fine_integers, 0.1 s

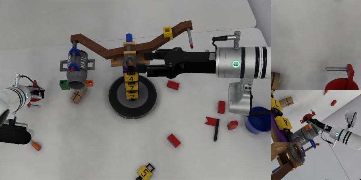R 388 -87 351, 29 92 -27, -80 39 45, 50. L 500 241 87, 58 4 -82, 19 96 19, 22. Camera 93 -28 799, 46 -5 -89, -11 -99 0
38795,-8730,35107,-7655,18735,11778,4973,49994,24115,8740,3139,25121,1614,2160

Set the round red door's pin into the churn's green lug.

38793,-8727,35106,-7651,18738,11783,4909,47546,21723,13573,5907,22458,2873,1084
